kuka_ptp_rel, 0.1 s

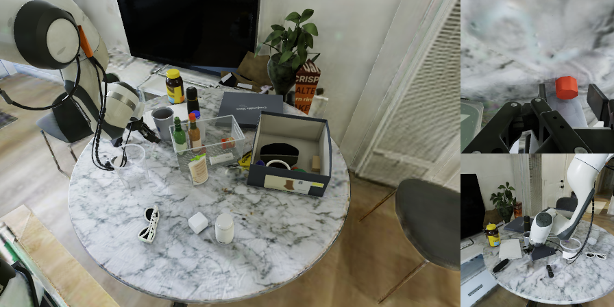R joints 17 51 9 -101 -87 154 120, 611 278 17, 48 -15 -87, 30 95 0, 50. Camera 144 -467 731, 57 43 -70, 61 -79 2

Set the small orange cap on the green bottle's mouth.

PTP_REL {A1 0.00, A2 0.00, A3 0.00, A4 0.00, A5 0.00, A6 0.01, A7 -0.06}
GRIP(10.0)
